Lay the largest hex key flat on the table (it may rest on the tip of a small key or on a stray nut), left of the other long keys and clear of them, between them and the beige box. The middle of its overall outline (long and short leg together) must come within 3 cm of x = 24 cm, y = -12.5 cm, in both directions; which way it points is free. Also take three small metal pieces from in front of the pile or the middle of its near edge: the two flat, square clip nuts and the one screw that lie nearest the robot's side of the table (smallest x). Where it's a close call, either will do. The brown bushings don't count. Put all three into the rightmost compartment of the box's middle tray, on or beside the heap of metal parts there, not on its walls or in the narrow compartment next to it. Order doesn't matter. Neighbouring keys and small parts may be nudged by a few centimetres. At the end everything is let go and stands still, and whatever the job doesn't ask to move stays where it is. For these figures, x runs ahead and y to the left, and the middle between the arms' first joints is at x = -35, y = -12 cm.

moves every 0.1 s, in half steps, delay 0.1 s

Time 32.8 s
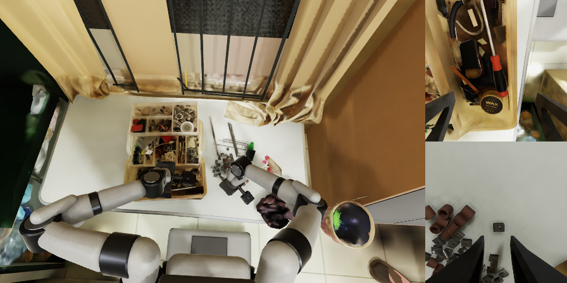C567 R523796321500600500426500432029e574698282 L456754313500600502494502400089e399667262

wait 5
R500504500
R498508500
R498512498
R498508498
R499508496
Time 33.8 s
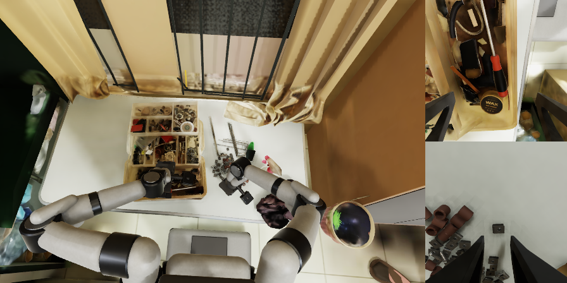C567 R523798321500600501426501433029e573699282 L456754313500600502494502400089e399667262

R498510498
R499514496498498500500
R499510496
R498508498
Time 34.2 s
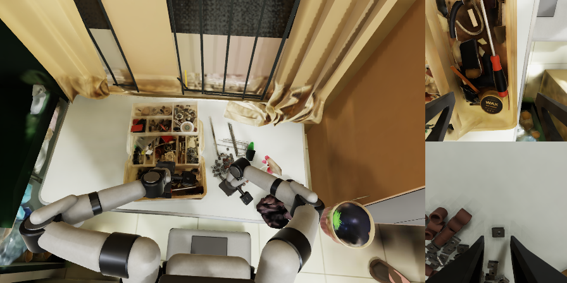C567 R523800321500600500426500432029e572700282 L456754313500600502494502400089e399667262

R500510498
R501512496
R501508496
R498506498
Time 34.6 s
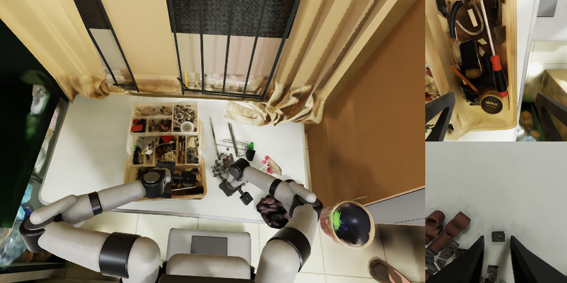C567 R523801321500600500427500432029e572701282 L456754313500600502494502400089e399667262

R500506498
R500508498
R501508496
R498508498
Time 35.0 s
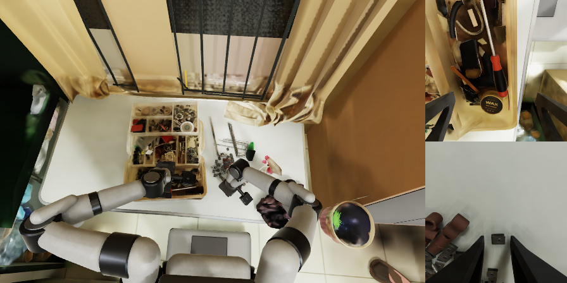C567 R523802321500600500427500432029e571702282 L456754313500600502494502400089e399667262

R498508498
R500500500
hold
R500498498
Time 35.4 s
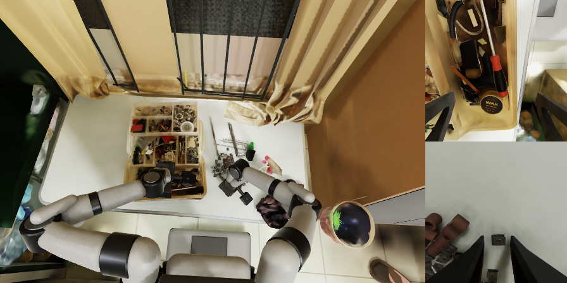C567 R523803321500600500427500432029e571702282 L456754313500600502494502400089e399667262

hold
R500496498
R502496498
R502496498500500500480
R500498498500500500480
R500498498500500500490
hold
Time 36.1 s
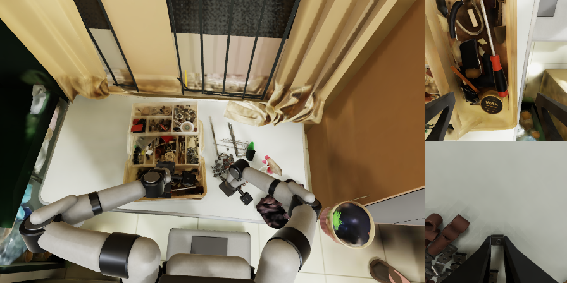C567 R523803321500600500427500432014e571702282 L456754313500600502494502400089e399667262

hold
hold
R502500500500500500506
hold
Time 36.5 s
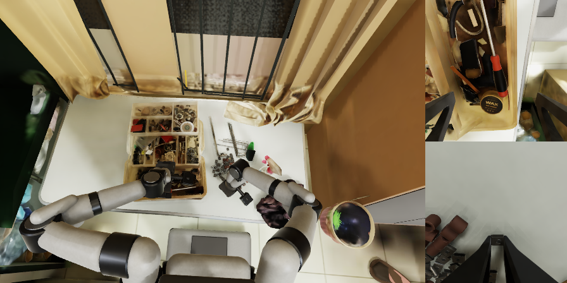C567 R523802321500600499427500432014e572701282 L456754313500600502494502400089e399667262

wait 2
R500470500
R500442500
R486416519506510499500
R477408532508520500500
R458402542512528502500
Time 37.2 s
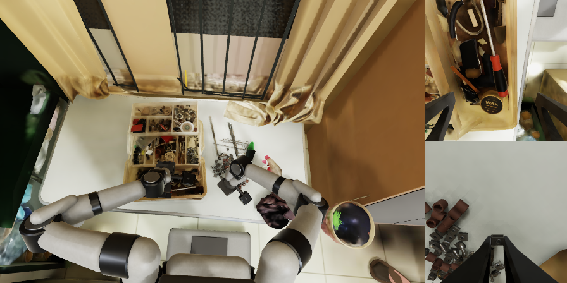C567 R520791321499600501423500436014e574696282 L456754313500600502494502400089e399667262

R451404549514532503500
R446404554515534505500
R443404555515534505500
R433416557515534505500
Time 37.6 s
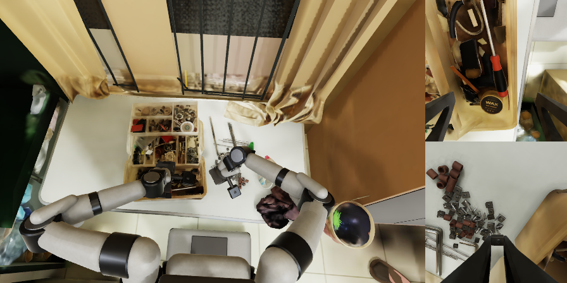C567 R511773329498600509410502456014e574687285 L456754313500600502494502400089e399667262

R420428561515536505500
R404454559515534505500
R399474560513534505500
R409496554511532504500
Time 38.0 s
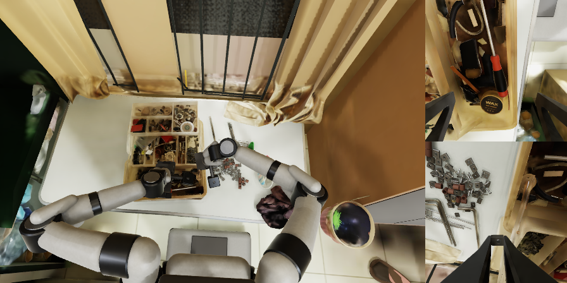C567 R495761342499598521402503480014e567685289 L456754313500600502494502400089e399667262

R413508545509530506500
R441530528505516503500
R461544518
R481546510
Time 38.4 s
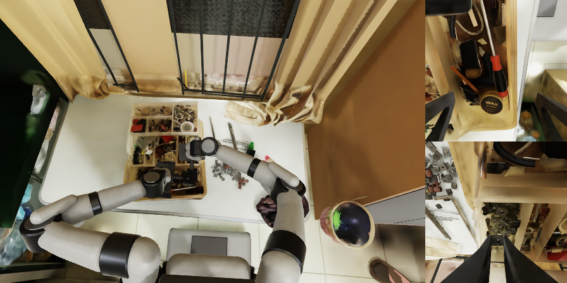C567 R481764350500596527400501497014e556691293 L456754313500600502494502400089e399667262

R487544505
R489524502
R490510498
R494502501
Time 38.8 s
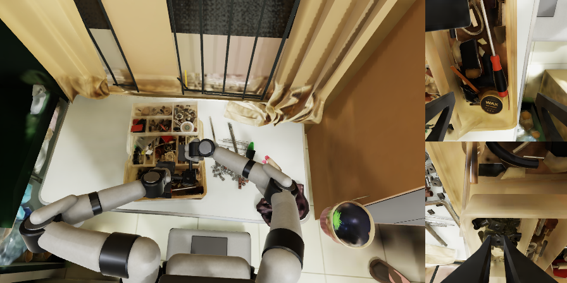C567 R480770351500596527400501498014e552694293 L456754313500600502494502400089e399667262

hold
hold
hold
hold
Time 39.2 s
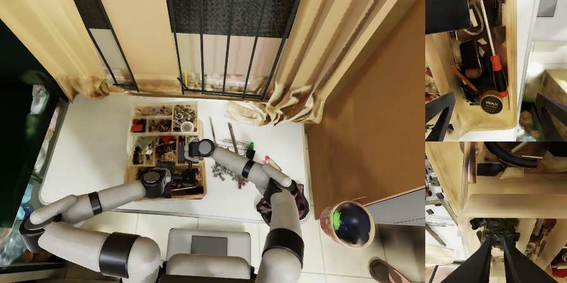C567 R480770351500596527400501498014e552694293 L456754313500600502494502400089e399667262

hold
hold
hold
R500498500500500500514
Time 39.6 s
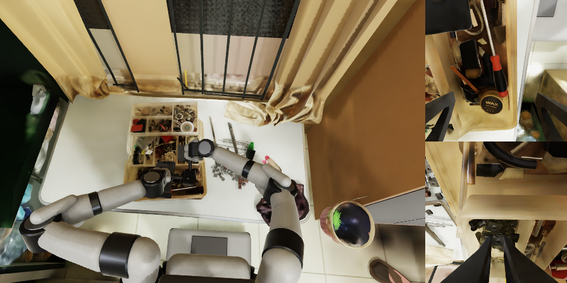C567 R479771351500596527400501497014e552694294 L456754313500600502494502400089e399667262

R500498500500500500508
R500496498
R500494498
R502468500
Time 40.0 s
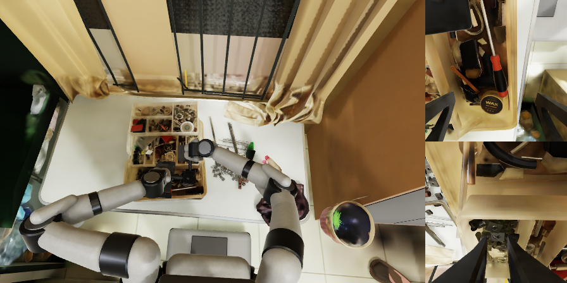C567 R479771351500596527400501497022e552694294 L456754313500600502494502400089e399667262

R500442500
R514420511500500500507
R528414520502500500507
R536436522502502498510
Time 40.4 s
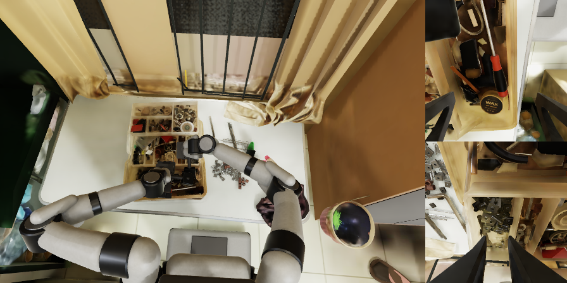C567 R480760351499597526400499496026e554690294 L456754313500600502494502400089e399667262

R532456515500502498507
R517478506
R508488502
R502494500
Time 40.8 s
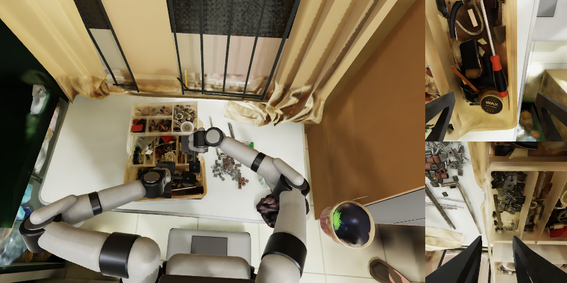C567 R484754354499596526400500497034e557685294 L456754313500600502494502400089e399667262

R500494498
R502494498
R502494500
R502496500
hold
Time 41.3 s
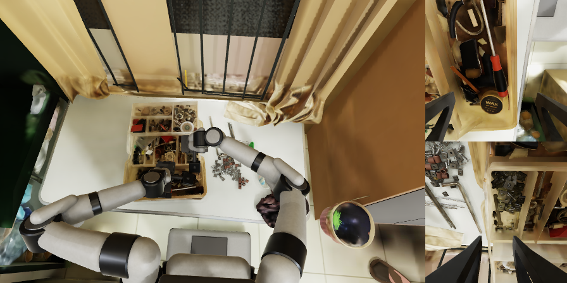C567 R484753354499596526400500497034e558685294 L456754313500600502494502400089e399667262

hold
hold
hold
hold
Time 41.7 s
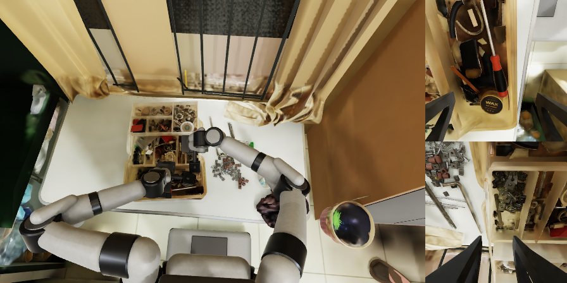C567 R485753354500596526400500497034e558685294 L456754313500600502494502400089e399667262

hold
hold
hold
hold
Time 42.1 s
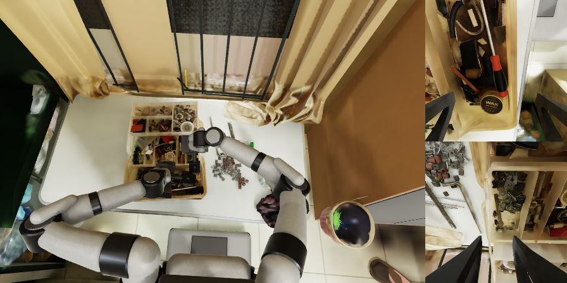C567 R485753354500596526400500497034e558685294 L456754313500600502494502400089e399667262

hold
hold
hold
hold
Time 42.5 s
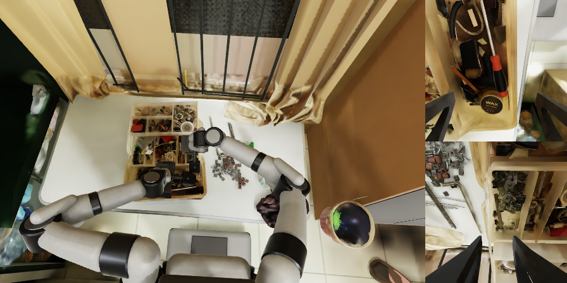C567 R485753354500596526400500497034e558685294 L456754313500600502494502400089e399667262

done
